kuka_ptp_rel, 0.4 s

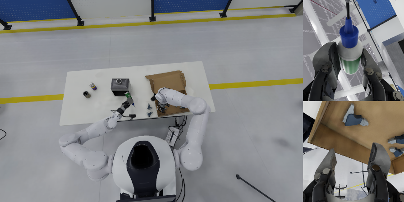R joints 16 -65 -40 -81 17 8 64, 431 -189 100, -7 -10 -99, 68 -74 2, 56. L joints 32 -35 4 -102 154 15 -29, 487 99 213, 76 -64 -3, 32 42 -85, 36. Camera 2 -45 1335, 38 -3 -93, -8 -100 -1

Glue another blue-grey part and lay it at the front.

R: PTP_REL {A1 2.19, A2 4.65, A3 -3.75, A4 -0.39, A5 -7.46, A6 -13.16, A7 -1.50}
R: GRIP(56.2)
L: GRIP(22.5)
